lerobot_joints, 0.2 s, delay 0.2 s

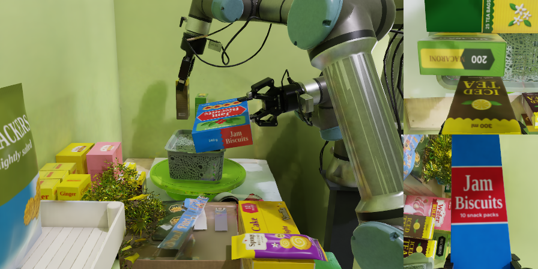R joints 110 -95 152 -225 -90 -274, 387 -25 306, 92 33 -19, 16 13 98, 51. L joints 35 -61 55 -95 -78 -56, 587 -191 341, 28 -3 -96, -4 100 -4, 59. Camera 388 923 503, 11 -95 -28, -99 -12 1
{"right_j1.pos": 109.7, "right_j2.pos": -95.0, "right_j3.pos": 151.7, "right_j4.pos": -225.4, "right_j5.pos": -90.2, "right_j6.pos": -274.2, "right_grip.pos": 58, "left_j1.pos": 35.3, "left_j2.pos": -61.3, "left_j3.pos": 55.2, "left_j4.pos": -95.3, "left_j5.pos": -77.8, "left_j6.pos": -55.5, "left_grip.pos": 67}

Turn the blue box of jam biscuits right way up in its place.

{"right_j1.pos": 109.7, "right_j2.pos": -95.0, "right_j3.pos": 151.7, "right_j4.pos": -225.4, "right_j5.pos": -90.1, "right_j6.pos": -274.2, "right_grip.pos": 57, "left_j1.pos": 33.6, "left_j2.pos": -58.1, "left_j3.pos": 58.7, "left_j4.pos": -101.6, "left_j5.pos": -77.5, "left_j6.pos": -57.2, "left_grip.pos": 66}
